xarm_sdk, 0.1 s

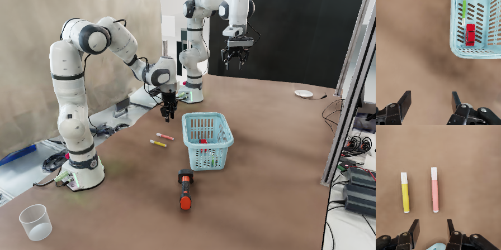R 147 -40 141, 0 1 -100, 1 100 1, 45. L 427 169 422, 0 0 -100, -82 -57 0, 63. Camera 882 -1126 857, -43 75 -50, 87 49 0
right.set_servo_cartesian([147.2, -39.8, 140.7, 179.6, -0.3, 179.6])
right.set_gripper_position(437)
left.set_servo_cartesian([426.8, 168.8, 421.6, -179.9, 0.2, -55.5])
left.set_gripper_position(606)

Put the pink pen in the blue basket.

right.set_servo_cartesian([138.7, -42.3, 120.1, 179.7, -0.3, 180.0])
right.set_gripper_position(434)
left.set_servo_cartesian([426.8, 168.8, 421.7, -179.9, 0.2, -55.6])
left.set_gripper_position(603)
